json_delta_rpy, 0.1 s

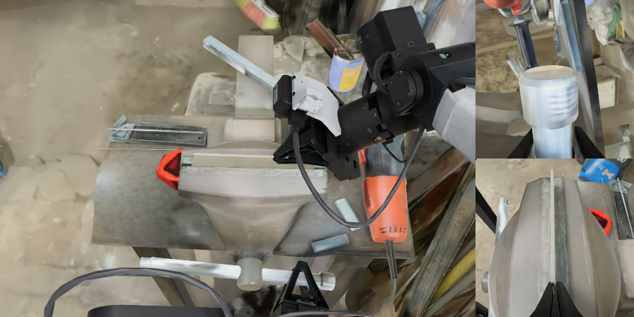R 338 -5 215, -11 76 -64, 99 13 -1, 2. L 248 -56 34, 100 5 -7, -8 19 -98, 25. Camera 3 -2 716, 54 9 -84, 17 -98 0

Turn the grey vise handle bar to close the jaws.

{"right": {"grip": 0.00}, "left": {"grip": 0.00}}
